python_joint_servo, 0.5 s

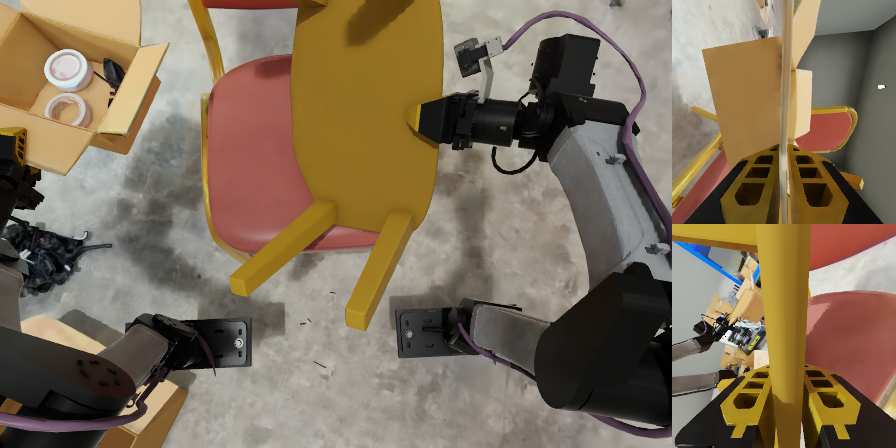R joints -12 84 56 -40 -66 -16, 315 -143 644, 34 86 -38, 49 -51 -71, 16. L joints 55 77 33 18 63 -66, 301 402 645, 96 -17 -20, 20 -5 98, 5. Camera 62 -8 1170, 19 -3 -98, -5 -100 2
right.servo_j([-0.210, 1.473, 0.973, -0.693, -1.148, -0.282])
right.gripper.move(0.016)
left.servo_j([0.964, 1.350, 0.584, 0.313, 1.094, -1.149])
left.gripper.move(0.005)

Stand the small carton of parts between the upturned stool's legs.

right.servo_j([-0.046, 1.829, 1.083, -0.807, -1.338, -0.105])
right.gripper.move(0.000)
left.gripper.move(0.000)
